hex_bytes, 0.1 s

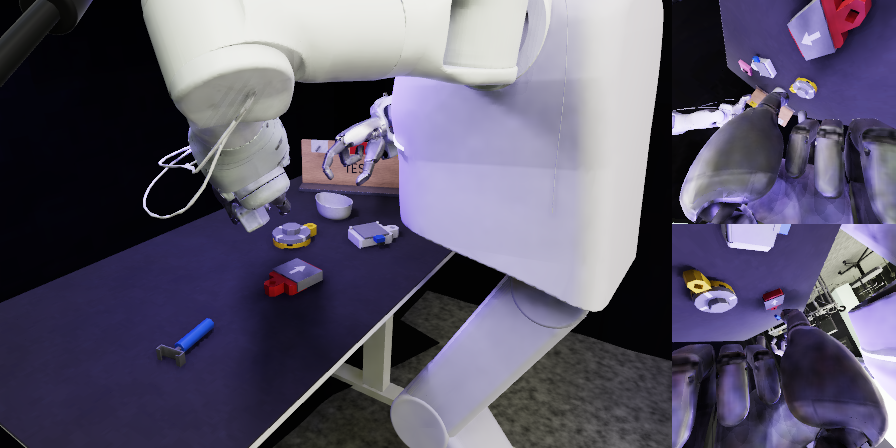R 21 351 1055, -21 79 -57, 98 16 -13, 48, tips -49 -69 200, -47 -127 200, -21 -78 99, -1 -80 94, 19 -83 88. L -114 351 874, 39 79 48, -79 2 61, 31, tips -32 83 199, -31 124 200, -12 79 104, 7 80 96, 27 82 87. Camera 498, 0 40 92, 100 0 0

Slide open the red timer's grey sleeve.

77788786073F90C6DD9308077ED7FC8098177FC8008008008008008008008008008547427F981688E84DB0D800800800800800800800800800800800800800800800
